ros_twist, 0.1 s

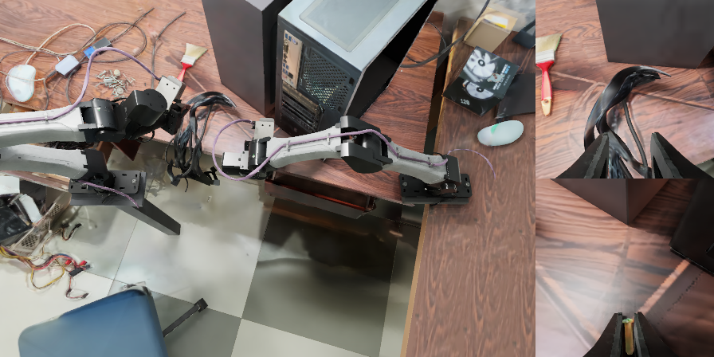R 145 20 5, 74 -2 -67, -4 -100 -2, 7. L 171 232 172, 65 -43 -63, -55 -84 0, 26. Camera -287 -6 979, 30 1 -95, 1 -100 -1

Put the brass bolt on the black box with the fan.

right_twist: {linear: {x: -0.014, y: -0.011, z: 0.084}, angular: {x: 0.00, y: 0.00, z: 0.00}}
right_gripper: {position: 0.003}
left_twist: {linear: {x: 0.000, y: 0.000, z: 0.000}, angular: {x: 0.00, y: 0.00, z: 0.00}}
left_gripper: {position: 0.026}
